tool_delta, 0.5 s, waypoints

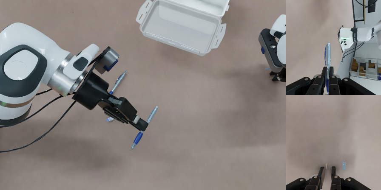R 428 786 446, 0 100 0, -15 0 99, 18. L 4 638 226, 80 41 -43, 32 -91 -26, 8. Camera 799, 1 90 43, 100 -1 0

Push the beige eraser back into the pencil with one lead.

R500496498500500500499 L500500500500500500497
